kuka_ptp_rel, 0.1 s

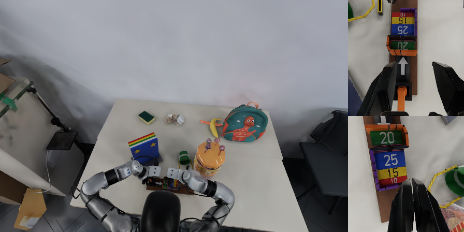R joints -77 -54 45 -33 44 82 31, 276 -52 105, 28 36 -89, 96 -15 24, 0. L joints -103 76 -88 -21 -64 31 -45, 245 56 122, -2 -60 -80, -100 2 1, 40. Camera -78 -38 1030, 64 3 -77, 8 -100 3

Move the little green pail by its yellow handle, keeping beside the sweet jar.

R: PTP_REL {A1 -4.65, A2 1.96, A3 6.84, A4 6.87, A5 -2.28, A6 -3.40, A7 5.47}
L: GRIP(40.2)
